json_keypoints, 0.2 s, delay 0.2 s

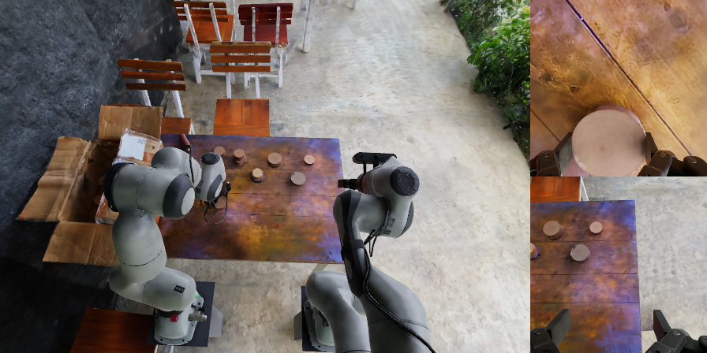R 350 -345 385, 46 -1 -89, 0 -100 1, 88. L 435 184 16, -3 1 -100, 79 -61 -3, 73. Camera -149 -35 1277, 50 1 -86, 4 -100 1
{"right": {"points": [295.0, -343.9, 491.9, 349.9, -290.8, 384.8, 349.7, -398.5, 385.5]}, "left": {"points": [438.7, 182.5, 135.5, 471.6, 155.2, 14.1, 398.3, 211.9, 16.9]}}

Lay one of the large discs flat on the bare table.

{"left": {"points": [429.7, 181.8, 134.4, 450.4, 167.2, 14.2, 407.9, 197.8, 14.6]}}
